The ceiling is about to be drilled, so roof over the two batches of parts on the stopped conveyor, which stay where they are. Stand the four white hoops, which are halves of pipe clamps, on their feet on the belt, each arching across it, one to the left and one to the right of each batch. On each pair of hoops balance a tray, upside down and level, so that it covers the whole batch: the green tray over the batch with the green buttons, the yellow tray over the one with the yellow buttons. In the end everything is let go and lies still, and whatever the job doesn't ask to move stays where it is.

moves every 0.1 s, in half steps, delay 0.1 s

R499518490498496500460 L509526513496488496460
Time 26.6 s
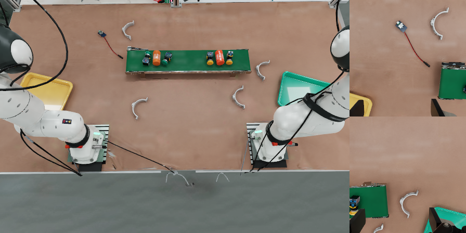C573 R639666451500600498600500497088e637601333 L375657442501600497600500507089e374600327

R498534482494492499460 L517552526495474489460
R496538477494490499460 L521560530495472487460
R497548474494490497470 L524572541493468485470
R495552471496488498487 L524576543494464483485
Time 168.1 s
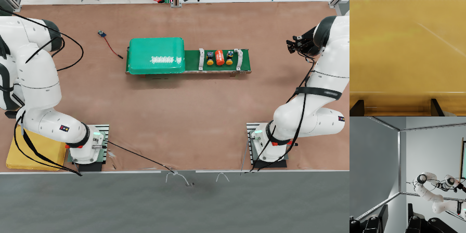C573 R644690408408462501462592500031e655632367 L295766309497582444400498503088e374622358

L517502455513492495500e470480481
L516502459513492495500
L516502463512492497500
L514502463512492497500
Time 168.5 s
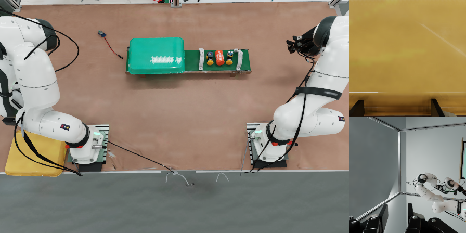C573 R644690408408462501462592500031e655632367 L296765301498583444400499501088e370622357

L513502471512494497500
L515504475512494497500
L516504482512494497500
L516504484512494497500e480484482
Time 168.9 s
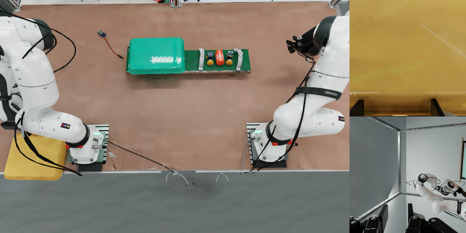C573 R644690408408462501462592500031e655632367 L295765296498583444400499501088e368622357

L516504484510494497500e482484484
L516504484510494497500
L514504481510494497500
L514504483510494497500
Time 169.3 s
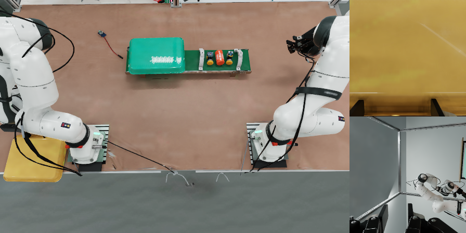C573 R644690408408462501462592500031e655632367 L295765294499583445400499501088e366622357

L515506490510494499500
L515506495510494499500
L516506500510494499500
L516506502510494497500
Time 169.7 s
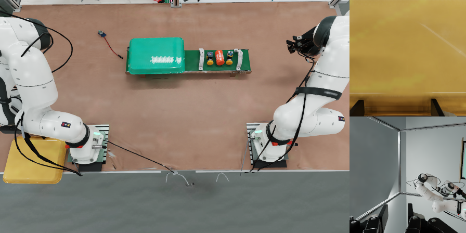C573 R644690408408462501462592500031e655632367 L295765292499583445400499500088e365621357

L516506502510494497500
L516506502508496497500
L512504503508496499500
L508504505
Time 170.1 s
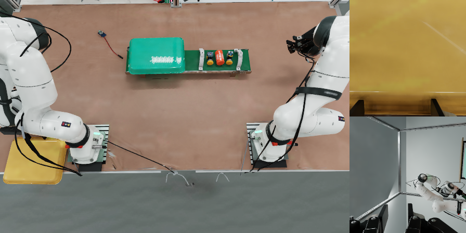C573 R644690408408462501462592500031e655632367 L296766292501585447400500498088e364620356

L504502504
hold
hold
L496498500
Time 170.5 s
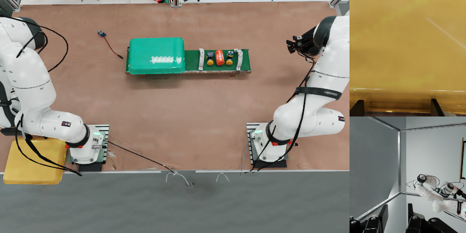C573 R644690408408462501462592500031e655632367 L297766293502586450400500497088e363619354

L496498500
L496498500
L496498500
L496498498
L496498498
L496498498
L496498498
L496498498
L496498498
L496498498
L496498496
L496498496
L496498496
L496498498
hold
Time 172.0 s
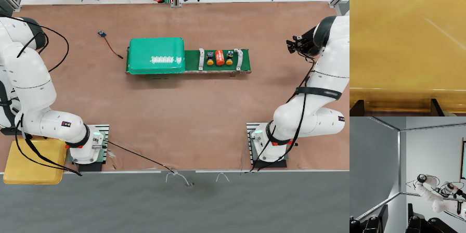C573 R644690408408462501462592500031e655632367 L297766293501586449400500498088e363619354

hold
hold
hold
hold
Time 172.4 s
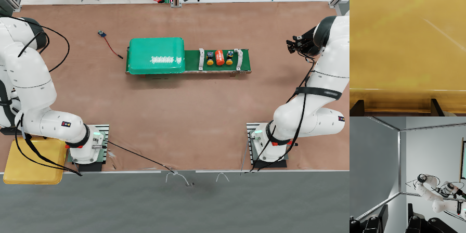C573 R644690408408462501462592500031e655632367 L297766293501586449400500498088e365619354

L501476508
L500450518498500498500
L492420515500496498460
L485402509500496498460
L480416482502480496460
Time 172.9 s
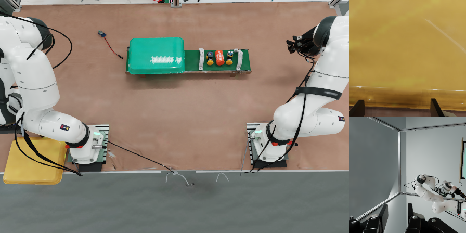C573 R644690408408462501462592500031e655632367 L295756295502586449400500495072e371617353

L478436458505466494460e491494493
L474456437505456494476e441500502
L471468427505450492484
L470474424507446493494
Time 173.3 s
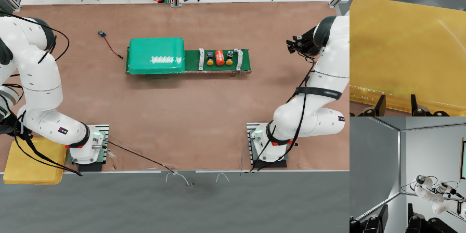C573 R644690408408462501462592500031e655632367 L293747290513588454403501476032e372616351

L471478427509444493500
L473480427511444495500
L477482429511442495500
L481486430512442497500
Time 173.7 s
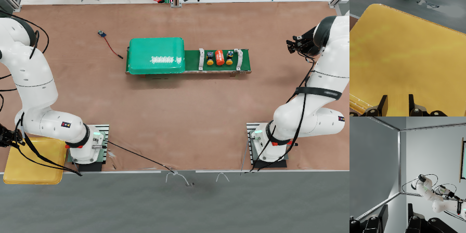C573 R644690408408462501462592500031e655632367 L289744278527589464413506451032e358616349

L483488432512442497500
L485492434514440497500
L485494436516440498500
L485494434518440498500
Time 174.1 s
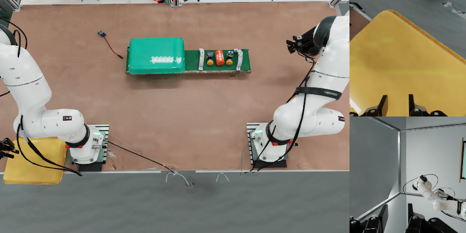C573 R644690408408462501462592500031e655632367 L288741266536591478430511429032e344616343

L485494430520442498500
L487492428522442498500
L488492426524442498500
L490490425526442499500
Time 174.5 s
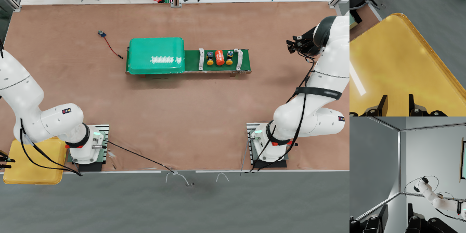C573 R644690408408462501462592500031e655632367 L287740254541591497452519414032e330617332

L492490423528442499500
L494490421530444497500
L498492419532448497500
L500494418534452498500
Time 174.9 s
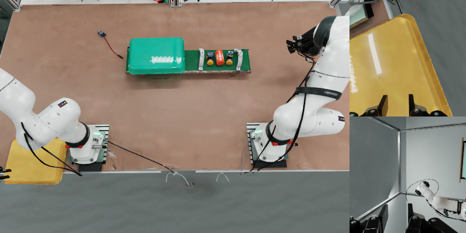C573 R644690408408462501462592500031e655632367 L287738243539589522476533409032e319618315

L505498416536454498500
L511500417540460500500
L515504417542466502500
L518502419544470505500
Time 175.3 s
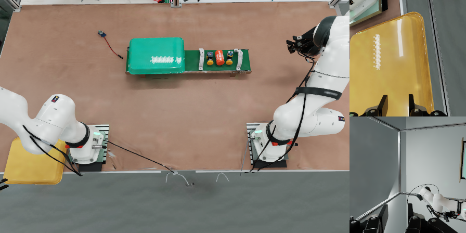C573 R644690408408462501462592500031e655632367 L289737232529583548496552414032e312622294

L518500419546472507500
L520492424543476511500
L522488428537480514500
L521486436529484513500
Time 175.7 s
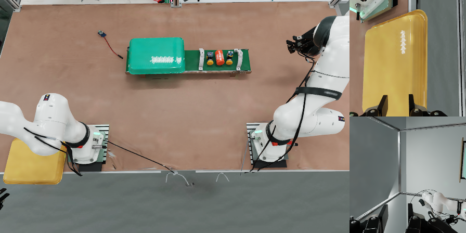C573 R644690408408462501462592500031e655632367 L291736222516571569503570428032e309629275

L514490457519490508500
L509488467516492506500
L507490473514494505500
L509490473514494505500
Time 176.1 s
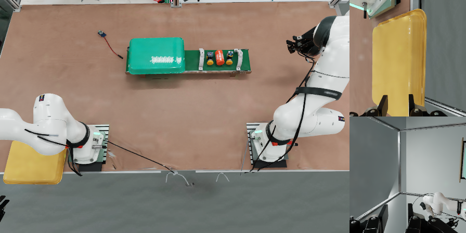C573 R644690408408462501462592500031e655632367 L293734217508564576502576435032e311633264

L515492471512494505500
L517494470512494505500
L517494472512494503500
L517492472512492503500
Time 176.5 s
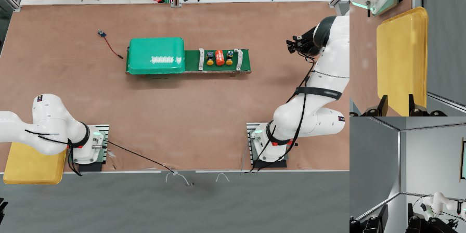C573 R644690408408462501462592500031e655632367 L294732214504561579501579439032e312635259

L515494473512494503500
L514496477508496503500
L512498483
L511500487
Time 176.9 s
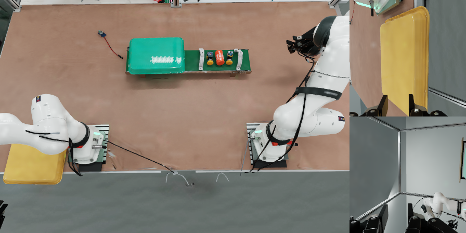C573 R644690408408462501462592500031e655632367 L294732212501558582500582442032e313637256

L509500491
L509500491
L509500491
L509500491
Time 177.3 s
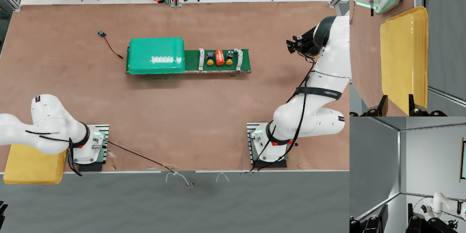C573 R644690408408462501462592500031e655632367 L295732212501557582500582443032e314637255

L509498495
L506498499
hold
hold
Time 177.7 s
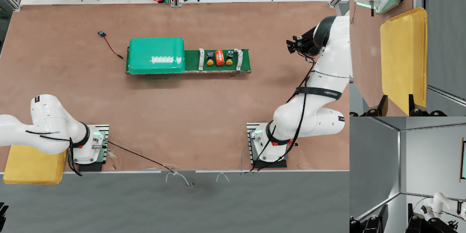C573 R644690408408462501462592500031e655632367 L295732210500557582500582443032e315638253

hold
hold
hold
hold
hold
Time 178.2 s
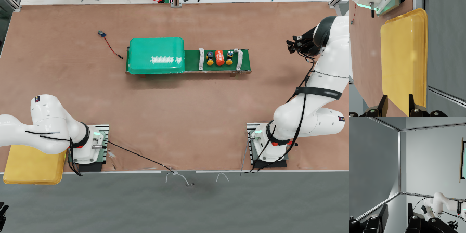C573 R644690408408462501462592500031e655632367 L296732211501557582500582443032e314638254

hold
hold
hold
hold
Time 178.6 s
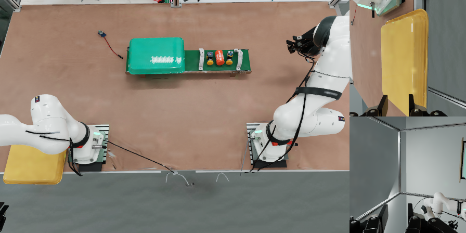C573 R644690408408462501462592500031e655632367 L295732211501557582501582443032e314638253

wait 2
L503522506512498499500
L505546515524498500500
L506562519536500500500
L505574513542500500500
L501574506544500503500
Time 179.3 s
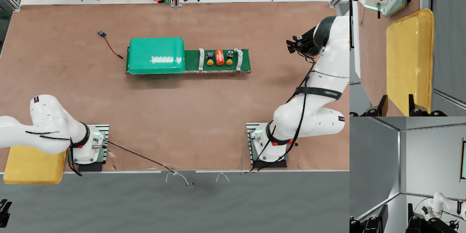C573 R644690408408462501462592500031e655632367 L297736215503546589502589454032e315645249

L498570502546498505500
L494564501544498505500
L492558501544498505500
L490560503544498505500
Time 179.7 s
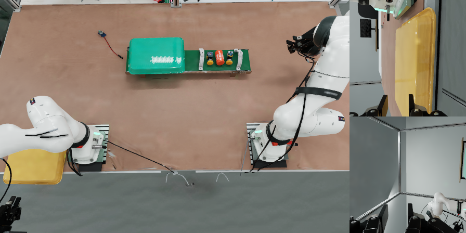C573 R644690408408462501462592500031e655632367 L299745217502525597503597475032e318661238

L489562505544498505500
L491566505538500506500
L493564505529500507500
L493556505521498506500
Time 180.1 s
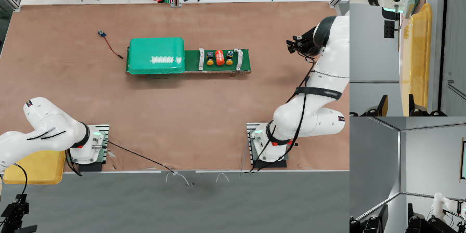C573 R644690408408462501462592500031e655632367 L299754220503506600503600494032e323677232

L492542503515498508500
L488526501511498507500
L488518499507496507500
L486516499505496507500e530528487
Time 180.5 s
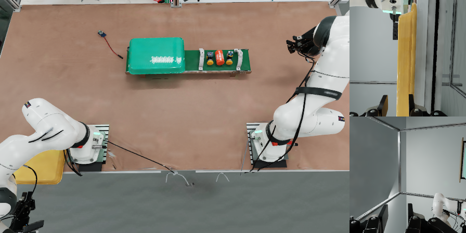C573 R644690408408462501462592500031e655632367 L299760221504501600503600499032e327687229

L488516501505494507500e528522487
L492520501505494507500
L496524500503496506500
L500526500
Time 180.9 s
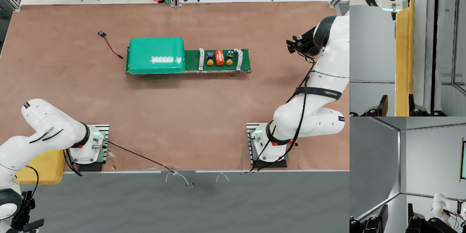C573 R644690408408462501462592500031e655632367 L298760221503499600502600501032e329689229

L500522500
L498520500
L498516498
L498514498
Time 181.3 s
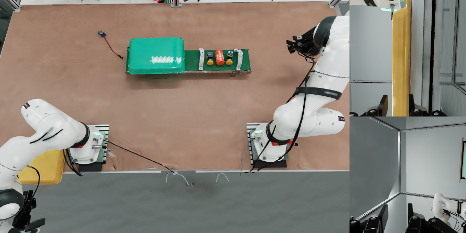C573 R644690408408462501462592500031e655632367 L298762222503499600502600501032e329691229

L498512498
L498512498
L500512498
L500508498
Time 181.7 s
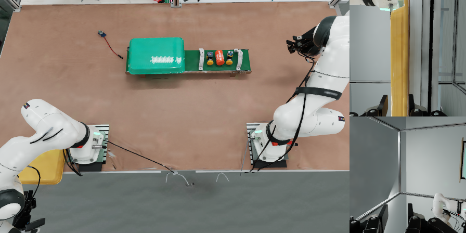C573 R644690408408462501462592500031e655632367 L298763222503499600501600501032e330691228

L500506498
hold
hold
L498496502
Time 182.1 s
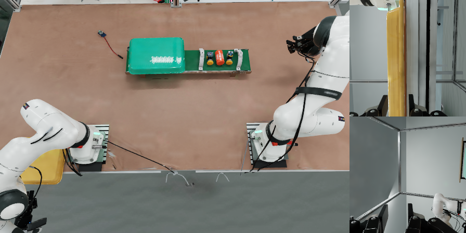C573 R644690408408462501462592500031e655632367 L298764221502499600500600501032e331693228

L498496502
L500496502
L500496502
L500496502
L500496502
L500496502
L500496502
L500496502
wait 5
L500500516
L499504528
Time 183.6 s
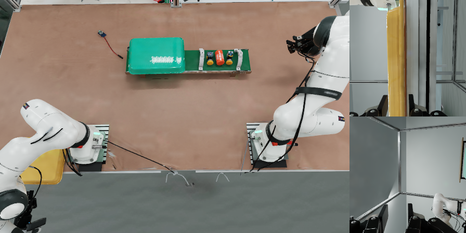C573 R644690408408462501462592500031e655632367 L298763222502498600500600502032e330692228

L499506528
L499510532
L501510530
L503510528495498506500e477454510
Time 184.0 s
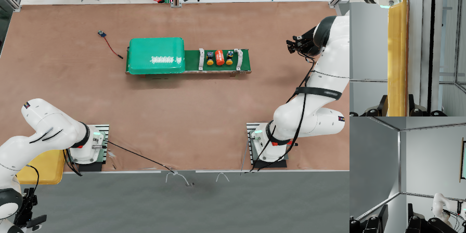C573 R644690408408462501462592500031e655632367 L297764226502497600503600503032e327689230

L503508524495498506500e481458506
L502506520495498506500
L500502520497498506500
L498504516497498508500
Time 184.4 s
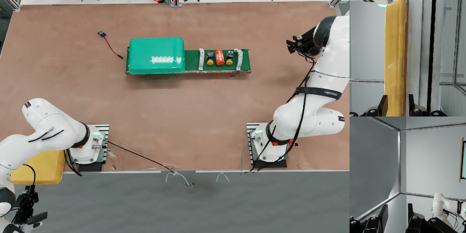C573 R644690408408462501462592500031e655632367 L298764229502498600504600502032e324685231

L499508514497498508500
L499510514497500508500
L501510514497500508500
L501510512497500508500
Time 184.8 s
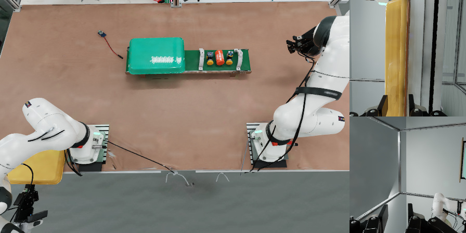C573 R644690408408462501462592500031e655632367 L297763231502497600504600503032e323683232

L499508508495500508500
L500508504495500508500
L500508502495500508500
L500508500497500508500
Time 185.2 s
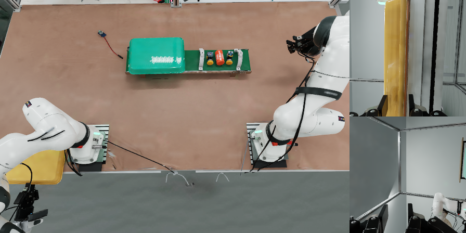C573 R644690408408462501462592500031e655632367 L297763232501498600504600502032e322682232

L500510500497500508500
L500508500497500506500
L500506500
hold
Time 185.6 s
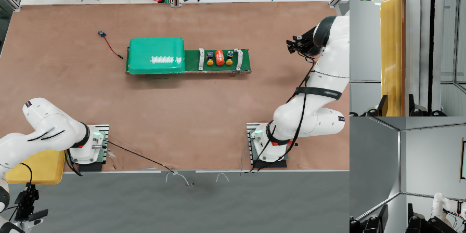C573 R644690408408462501462592500031e655632367 L298765232502499600501600501032e322681232

hold
hold
L500500498500500500468
L500500498500500500468
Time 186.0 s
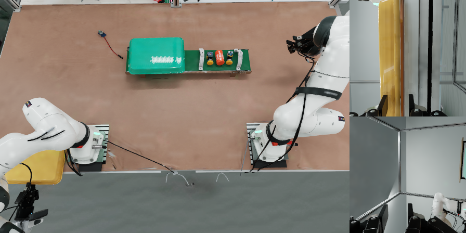C573 R644690408408462501462592500031e655632367 L297765232502499600500600501031e322681232

L500500498500500500469
L500500498500498500485
L500502498500498500490
L500502498500500500490
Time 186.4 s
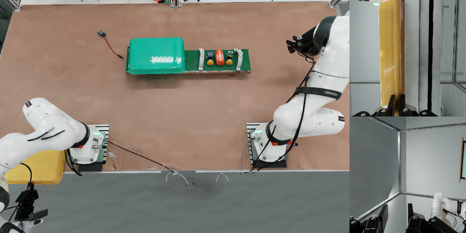C573 R644690408408462501462592500031e655632367 L298764232502499600500600501010e322681232

L498500498500500500490
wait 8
L498494500
L498488502
L498482502
L498474504
L499470508
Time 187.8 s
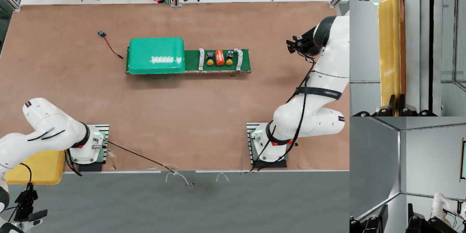C573 R644690408408462501462592500031e655632367 L297763231502500600499600500009e322680232

L501464510
L501462514
L500462516
L502470516
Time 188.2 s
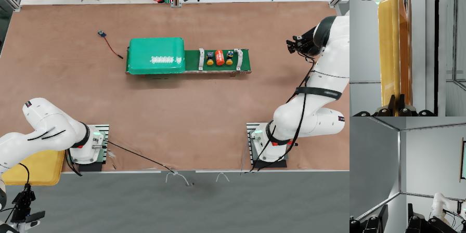C573 R644690408408462501462592500031e655632367 L296760231502500600499600500008e322677232

L505478515
L507484513
L509488513
L509488513
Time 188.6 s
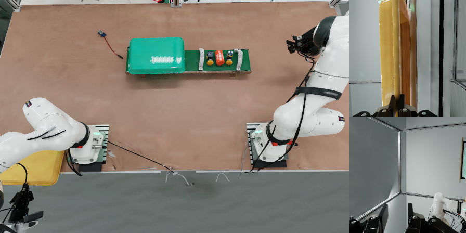C573 R644690408408462501462592500031e655632367 L296759232502501600499600499008e321675233

L509488513
L507488511
L505488507
L504490504
